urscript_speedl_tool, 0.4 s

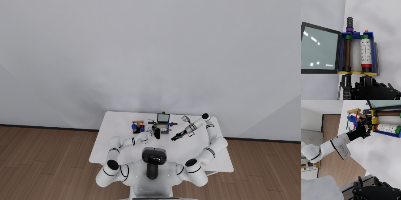R 203 1000 375, -73 62 -28, 58 79 21, 36. L 44 1148 537, 30 74 60, -3 63 -77, 26. Camera 1281, 0 78 63, 100 0 0

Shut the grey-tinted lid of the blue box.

speedl(in_tool([0.000, 0.000, 0.000, 0.00, 0.00, 0.00]), a=5) # right
rq_move(91) # right
speedl(in_tool([0.001, 0.002, 0.000, -0.01, 0.00, 0.00]), a=5) # left
rq_move(96) # left
